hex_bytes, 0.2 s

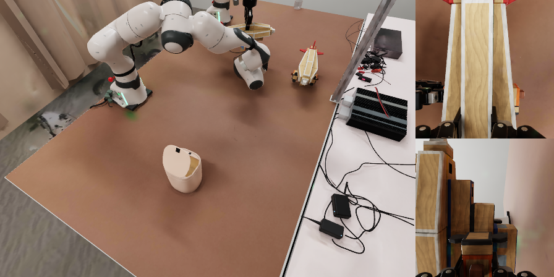R 209 720 1252, 0 0 100, 7 100 0, 32. L 204 624 1307, 0 100 0, -2 0 100, 32. Camera 848, -3 78 62, 100 3 0

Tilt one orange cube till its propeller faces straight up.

80080080080280356DFF47FA8017FE800800800FFF
